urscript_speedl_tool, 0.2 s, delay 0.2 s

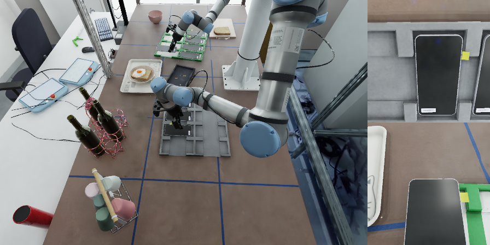R -118 934 1397, -47 88 7, 15 1 99, 76. L -19 897 636, 32 95 -1, 4 -1 100, 88. Camera 995, -1 82 58, 100 1 0

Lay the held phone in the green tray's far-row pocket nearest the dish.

speedl(in_tool([0.001, -0.001, -0.001, 0.00, -0.01, -0.02]), a=5) # right
rq_move(151) # right
speedl(in_tool([0.000, 0.000, 0.000, 0.00, 0.00, -0.01]), a=5) # left
rq_move(0) # left
